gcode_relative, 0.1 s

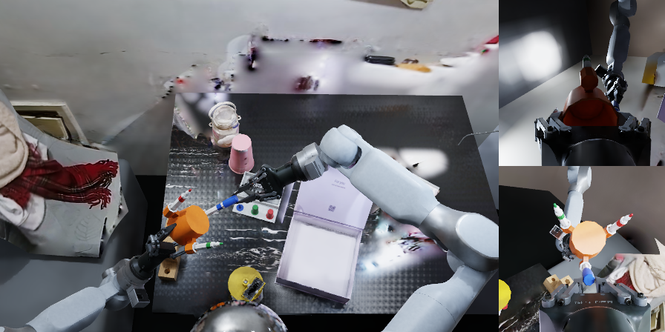R 436 29 340, -26 85 -45, 69 49 53, 20. L 360 148 321, 39 -69 61, 18 -60 -78, 84. Camera -31 -5 1344, 49 0 -87, 3 -100 1

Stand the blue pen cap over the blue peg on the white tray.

T1 G91 G1 X0.4 Y-1.8 Z0.9 A0.0 B0.0 C0.0 S0.0
T2 G91 G1 X0.0 Y0.0 Z0.0 A0.0 B0.0 C0.0 S43.2
